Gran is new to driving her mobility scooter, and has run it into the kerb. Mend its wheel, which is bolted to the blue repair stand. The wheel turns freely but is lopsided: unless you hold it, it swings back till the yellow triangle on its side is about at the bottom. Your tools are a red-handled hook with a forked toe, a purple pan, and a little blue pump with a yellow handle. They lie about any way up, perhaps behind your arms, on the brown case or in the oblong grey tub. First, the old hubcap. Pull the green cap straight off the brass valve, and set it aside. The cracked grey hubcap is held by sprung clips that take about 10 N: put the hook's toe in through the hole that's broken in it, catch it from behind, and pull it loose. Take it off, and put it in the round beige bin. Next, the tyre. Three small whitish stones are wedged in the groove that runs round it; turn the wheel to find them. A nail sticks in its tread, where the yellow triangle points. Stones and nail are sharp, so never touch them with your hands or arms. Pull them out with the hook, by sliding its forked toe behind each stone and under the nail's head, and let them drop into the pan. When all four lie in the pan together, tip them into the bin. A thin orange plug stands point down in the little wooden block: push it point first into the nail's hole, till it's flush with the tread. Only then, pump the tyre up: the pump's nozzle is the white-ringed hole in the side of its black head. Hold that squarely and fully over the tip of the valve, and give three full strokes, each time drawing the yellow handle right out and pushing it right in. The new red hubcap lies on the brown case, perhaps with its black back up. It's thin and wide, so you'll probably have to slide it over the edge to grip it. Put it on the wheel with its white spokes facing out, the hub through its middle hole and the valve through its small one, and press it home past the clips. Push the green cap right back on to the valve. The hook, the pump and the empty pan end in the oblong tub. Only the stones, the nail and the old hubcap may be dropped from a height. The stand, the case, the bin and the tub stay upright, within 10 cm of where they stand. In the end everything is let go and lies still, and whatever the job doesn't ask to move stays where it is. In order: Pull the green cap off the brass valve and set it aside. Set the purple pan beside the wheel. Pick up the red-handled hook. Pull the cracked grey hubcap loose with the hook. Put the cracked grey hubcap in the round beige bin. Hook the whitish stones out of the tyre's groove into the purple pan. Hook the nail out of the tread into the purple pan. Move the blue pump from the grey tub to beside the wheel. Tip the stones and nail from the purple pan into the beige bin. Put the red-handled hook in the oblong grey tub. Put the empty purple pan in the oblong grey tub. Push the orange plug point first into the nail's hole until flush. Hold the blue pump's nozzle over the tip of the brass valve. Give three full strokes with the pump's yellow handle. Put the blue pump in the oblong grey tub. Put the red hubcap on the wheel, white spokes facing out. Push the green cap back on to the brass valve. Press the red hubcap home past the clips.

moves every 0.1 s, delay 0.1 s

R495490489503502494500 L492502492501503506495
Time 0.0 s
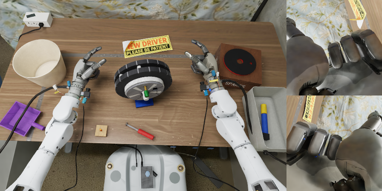C566 R546662371411488544462466414095e587644226 L454663363592488538470541586095e410644222

R491481479506503488500 L485503485502506513495
R490484480505501490500 L484503488502504511500
R491486478505502490492 L484502487502504511495
R490482475506503487492 L484504482502506514495
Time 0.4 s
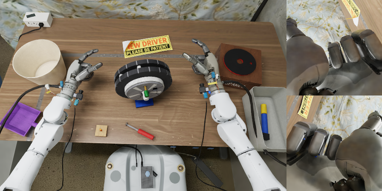C566 R544655365412498548453480414091e592644219 L450665358595501531470534589088e403640220

R491485480505502490500 L484502487502504511500
R491486479505502490500 L483502486502505511495
R490483475507503486500 L483504481503507515495
R492486481505501490500 L484503488502504511500
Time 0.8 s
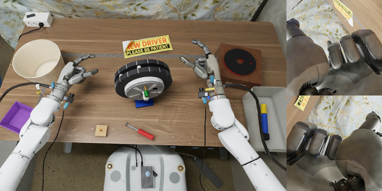C566 R540649357415507552448494415088e596642213 L444666352596516525472527592082e397636218

R492488481505501490492 L485502487502504511495
R491484477507502486492 L483504481502507515495
R487480473509502485493 L476504479503507517493
R488482473509502484500 L476504479503507518495
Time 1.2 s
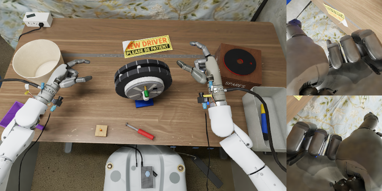C566 R536641347419518556446516417077e602639207 L436667345592536517475517595072e389629215

R488485473509502484495 L478505478503507518494
R489485473510502484500 L478504479503508517495
R488488474509501485495 L478504478503508517493
R488490474509501485500 L476505479503507518500
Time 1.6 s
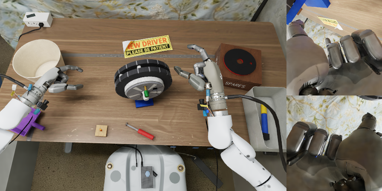C566 R533635339426526561449537422071e606635203 L429669337583555510482509598063e382621213

R488491475509501484495 L477504479502507518494
R488492476509501484500 L478504478502507517500
R488493477510501485495 L478504478503508517493
R488495477510501485500 L478505477503508518495
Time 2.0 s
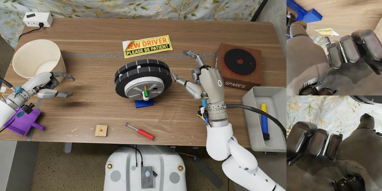C566 R528630328435533569460562432062e610631199 L419671328565576504492501600051e376609210

R488497478510501485494 L478505478503507518494
R488498478510501485500 L479505477502508518500e495486485
R488500479510501485495 L480506475501508517500e498494482
R489501480510500485500e500499491 L479501479503506515500
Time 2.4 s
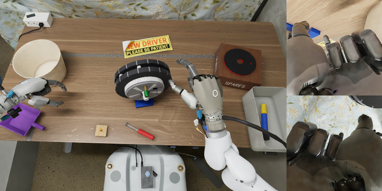C566 R523628320445535576475579445053e612629197 L411674319543590501504497600044e373601205

R489503481510500486500e499500490 L479502479503507516495
R490504483510501486500 L480505477502508517495e500501478
R490507484510501486494 L480505476502508517500e503510475
R489508483510501486494 L481500480504506515500
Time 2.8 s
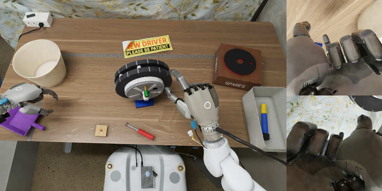C566 R519628312453533582493591459048e612628195 L402677310519598500517497599039e373599198

R489511484510501485500 L481498481504507516500
R488513485511500485500 L481501479503507516500
R488515487511500486500e494506496 L481502478503507516500
R489515488511501486500e492508495 L481503478503507516500
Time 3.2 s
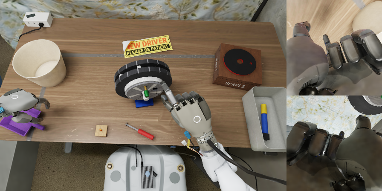C566 R514632306459527587513596476046e611629194 L393678302495600505528497596039e374601189

R489518489511502486500 L481505479503507516500
R488520489511501487500 L481508480503507515500
R488522490511500487500 L487516488502504508500
R487523491512500487500 L492524496501502502500
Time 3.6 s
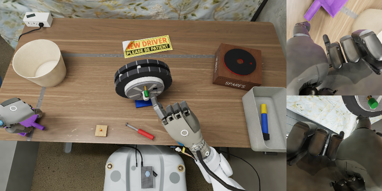C566 R509639300465519592533594493046e608632193 L385681295475596510537500593039e375602183

R493515496506501492500 L495518499
R493514498505501494500 L499506500
R492514497508500492500 L500499502e501505500
R491517497507500492500
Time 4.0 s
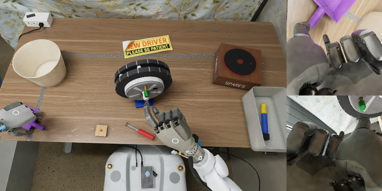C566 R505644298467513594543590502046e605635194 L384686294475596510537500593039e375602183

R495510499504501495500
R497505505
R498502509501500499500
R497502509e499503512
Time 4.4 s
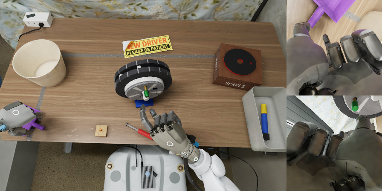C566 R503648299468511594549587507046e603637195 L384686295475596510537500593039e376603183

R497502508502500499500
R497502507
R498501508
R497501507
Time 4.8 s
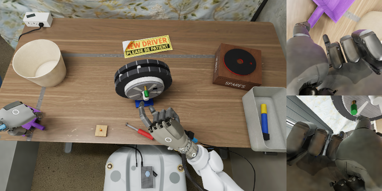C566 R502649302469509595549587508046e602638198 L384686295475596510537500593039e376603183

R498501504
hold
hold
hold
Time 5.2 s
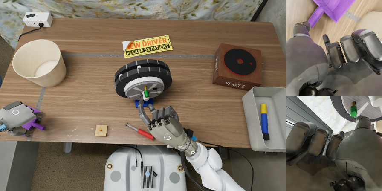C566 R502649303469509595549587508046e601639199 L384686295475596510537500593039e376604184

R499504507500501499494 L494508501
R499507512500501500494 L490515502
R500507512 L490515501
R499505512 L494511502500501500495
R499503512500501500500 L496510503500501500495
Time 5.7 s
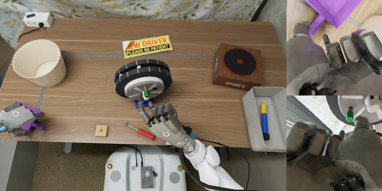C566 R502652308469509595550587508040e599641201 L380692295475596510537500593036e376604186

R499501511 L498509502
R499501507 L499505502
R499500506500501500493 L499503502
R499500507500500500493e501499509 L498503502
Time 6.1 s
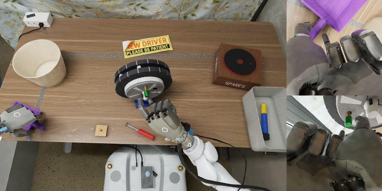C566 R501652311470509595550587507037e597642203 L380694295475596510538500593033e375605187

R499500508e502499511 L498504502
R500499508 L499505502
R500499505 L499503502
R500500502 L499501501500500500468
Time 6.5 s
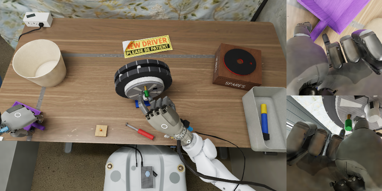C566 R501652314470509595550587507032e597642206 L379696295475596510538500593033e375605188

L500499502500500500468
hold
hold
hold
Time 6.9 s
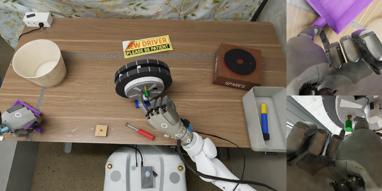C566 R501652314470509595550587507032e597642207 L379696296475596510538500593000e375605189

hold
R500500500500500500468
R500500500500500500468
R500500500500500500490
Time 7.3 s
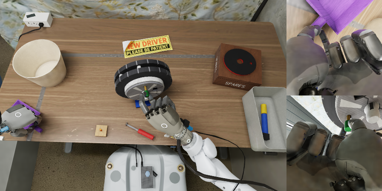C566 R501652314470509595550587507013e597642206 L379696296475596510538500593000e375605189

R500500500500500500490
R500500500500500500490
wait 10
R501500494 L500500500500500500532
R502500487 L500500500500500500532
R505500477499500500490 L499500499500500501519
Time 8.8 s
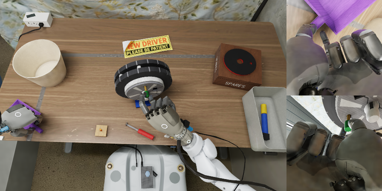C566 R501652312470509595549587507013e598641205 L379696296476596510538500593020e375605189

R508501471497501500490
R518504480489501499490
R527506491483501498490
R530505498482500497490 L499504500
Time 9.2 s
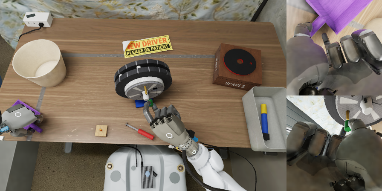C566 R508654305472523593550587494013e607633200 L379696296475596510538500593030e375605189

R528505497481500498490 L498507500
R527506497481499498490 L498509500
R525507496482498497490 L498509501
R526509496482498496490 L499505501500500500469
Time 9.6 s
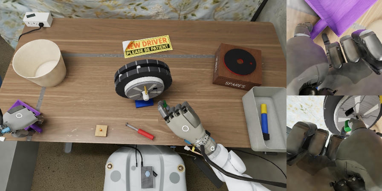C566 R520657305473549583551581469013e620615201 L379699296475596510538500593030e375605189

R525510495482497496490 L499501501500500500469
R524513495482496496490 L499499502500500500488
R524513494482496496490e507457501 L500500501500500500488
R525515493482496496490 L500500501500500500488
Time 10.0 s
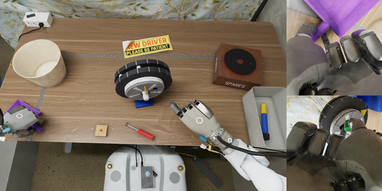C566 R530661305472569567555569452013e626598205 L378700296475596510538500593016e375606190

R530519493479497496490
R535523492477497496490e500499475
R538522493477497496490e500505479
R538517498481499496490
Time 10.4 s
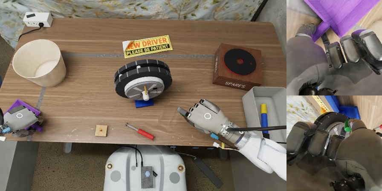C566 R540671300473587541561548437013e627593201 L378700296475596510538500593016e375606190

R532515500484499495490
R520510500491499496490
R519513498490499497490e500506504
R524519493486499497490e500505509
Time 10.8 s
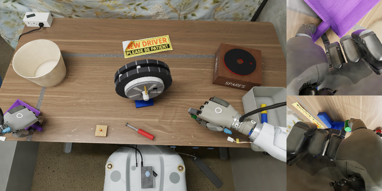C566 R550677298477595522564532430013e627592202 L378700296475596510538500593016e375606190

R523513499490499497490
R523513499490500496490
R526518493487500496490e500496516
R527519493488500495490e500504511
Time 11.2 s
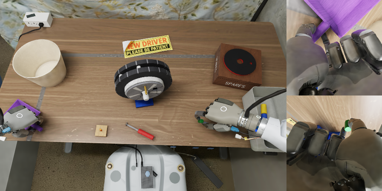C566 R559684296481598505565516426013e627592207 L378700296475596510538500593016e375606190

R525517496490501496490
R522515498492501498490
R521515497493501497490e498518503
R517512499494501497490e497524497
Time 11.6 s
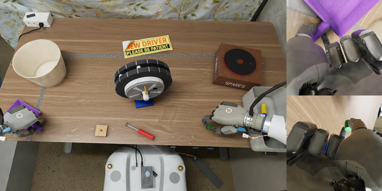C566 R569691293486599492565502424013e627594210 L378700296475596510538500593016e375606190

R508505502497501500490
R503505504
R502508502
R501510500e493526492
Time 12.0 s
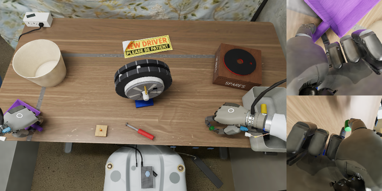C566 R571694293486598489564500423013e625602209 L378700296475596510538500593016e375606190

R500508500e492529491
R498505503
R500505504
R501506502
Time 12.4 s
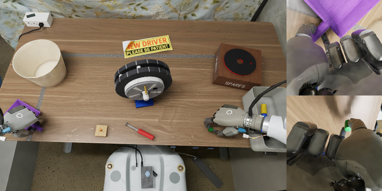C566 R571697293486598489564500423013e623608208 L378700296475596510538500593016e375606190

R501505500e495514497
R500502500e495512496
R500499502
hold
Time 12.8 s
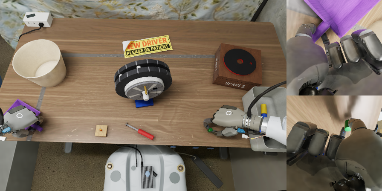C566 R571699293486598489564500423013e622612207 L378700296475596510538500593016e375606190

hold
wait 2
R500504500498500499490 L501485500
R500507500498500498490 L501470500
R499505501 L501473502
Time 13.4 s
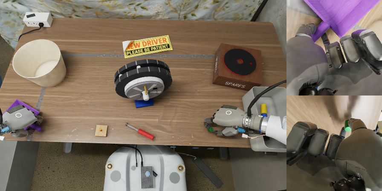C566 R572700293488598487564498423013e622613208 L379694296475596509537501593016e375604189

R499505501499500498490 L512480501501505500490
R499506501498500498490 L525481499500510500490
R498505501e496508502 L528480501500511500490
R499502501499501500522e496508500 L530486503500511500490
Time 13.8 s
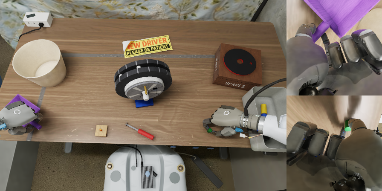C566 R571702293490598486564496424013e621613208 L384688296476596511545501589016e374602189

R500501501499501500522 L534491503500512501490
R500501500500500500515 L539492503500513500490
L526494502500509500490
L526497502500508500490e501506508
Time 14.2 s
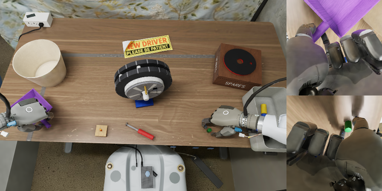C566 R571702293490598485564495423029e621615208 L398684297477596515559501581016e373599193

L532498503500510501490e501508511
L541496506501512500490
L527496506501508500490
L526499504501508500490
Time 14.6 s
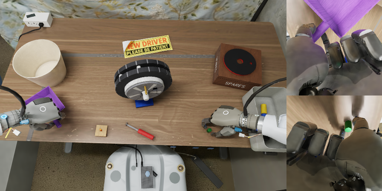C566 R571702293490598485564495423029e621615208 L408684298478596517568502573016e373600198

L532501504500510501490e502508516
L540501503500512501490e503512520
L529498506501508499490
L528499506501508499490
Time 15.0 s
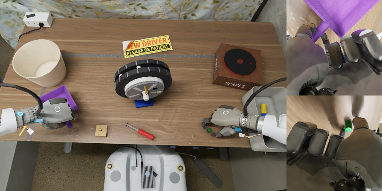C566 R571702293490598485564495423029e621615208 L421685299480596519577503563016e374603204

L532503505501510500490e506516519
L539504505501512500490e509524522
L530500506501508498490
L529499508501508498490
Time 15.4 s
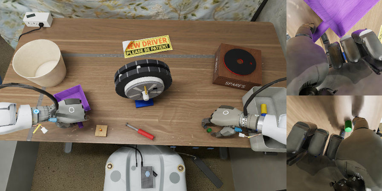C566 R571702293490598485564495423029e621615208 L433687300482596522585504553016e376608211

L532504506501511498490
L540506505501513498490
L528502505500508498490
L528502505500508497490
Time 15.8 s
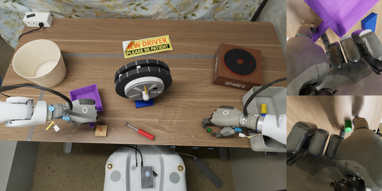C566 R571702293490598485564495423029e621615208 L444690301487596524591502541016e380614220

L532506506501511498490
L539506504501512496490e513508528
L527501504501508497490e505498519
L519503504500504499490
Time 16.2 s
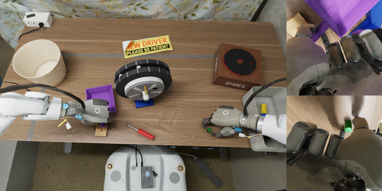C566 R571702293490598485564495423029e621615208 L454692302493596526596499529016e383618226

L518505504
L522505503500502499490
L516503502e502499509
L512502502e500496507
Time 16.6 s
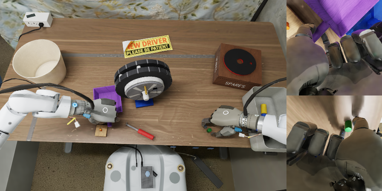C566 R571702293490598485564495423029e621615208 L462695303494597526596499526016e386620231

L509503502
L511502501
L511502501
L510502501
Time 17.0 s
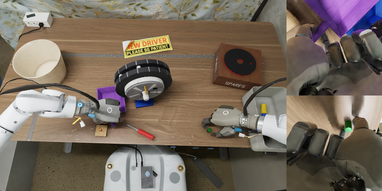C566 R571702293490598485564495423029e621615208 L464696304494596526597500526016e386619233

L509502502
L509502502e501498505
L507500501e499496505
L503499500
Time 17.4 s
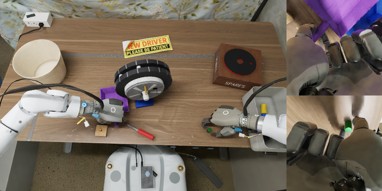C566 R571702293490598485564495423029e621615208 L467697304494596526597499526016e387620234

L502499501
L502499501
hold
L502499500
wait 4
R501491501 L500503500501501500490
R501484501 L500505500
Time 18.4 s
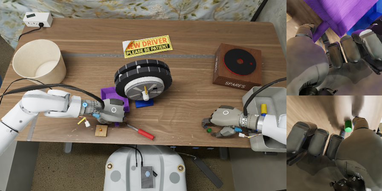C566 R571701293489598485564496423029e621615208 L467697305494596527597499525016e387620234

R503483502 L501505498
R503491501 L500504498
R502493501 L499504499
R502492500 L499504499501500500490
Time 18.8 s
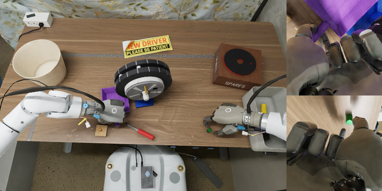C566 R571696293489598485564496423029e622612208 L468698304494596527597499525016e388620234

R502491501e499503497 L500504499
R502493501e498505497 L500504498
R499492502 L499503499
R500492501 L499503499
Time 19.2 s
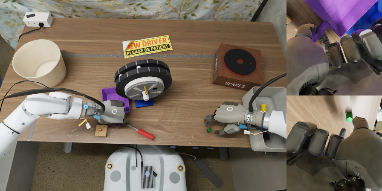C566 R572693294490598485564495423029e622612207 L468699304494596528597498525016e388620234

R501493500 L499504499
R502496501 L499503499500500500518
R502499501 L499503499500500500518
L499502498500500501511
